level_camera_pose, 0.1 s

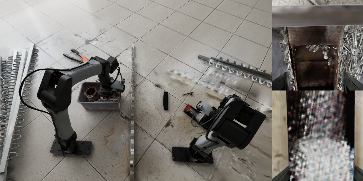R 399 814 343, -19 96 18, 69 0 73, 68. L -152 752 485, 2 100 0, -1 0 -100, 65. Camera 828, 1 83 56, 100 -1 0
R600703336481596518569500573068 L462688371502600500499500400065

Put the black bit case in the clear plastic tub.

R589696337471594519578511562027 L462674371507600506500506400065
